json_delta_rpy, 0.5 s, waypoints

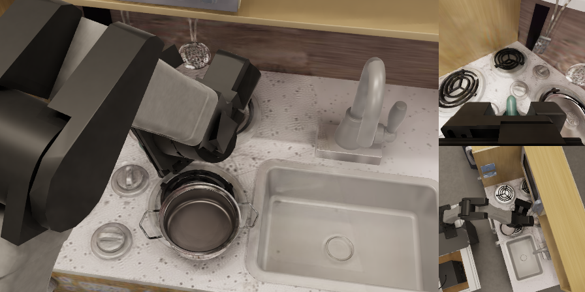R 436 -46 12, 48 60 -64, 79 -61 1, 21. Camera 2 -198 645, 59 9 -80, 15 -99 0

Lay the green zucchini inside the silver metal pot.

{"arm": {"position": {"x": -88.8, "y": -50.7, "z": 88.1}, "rotation": {"roll": -2.9, "pitch": 7.4, "yaw": -33.6}, "grip": 0.19}}
